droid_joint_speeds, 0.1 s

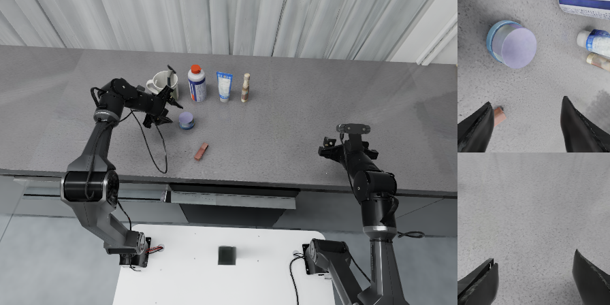R joints -7 48 -51 1 40 1, 272 -306 195, 82 -4 -56, -4 -100 2, 59. L joints 1 96 -88 -36 68 -37, 397 194 134, 34 -50 -80, 59 -54 59, 51. Camera -109 8 795, 48 0 -88, 3 -100 2

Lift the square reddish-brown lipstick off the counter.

[-0.01, 0.00, 0.00, 0.04, 0.00, -0.05, 0.40, -0.26, -0.18, 0.19, 0.32, -0.08, 0.29, 0.47]
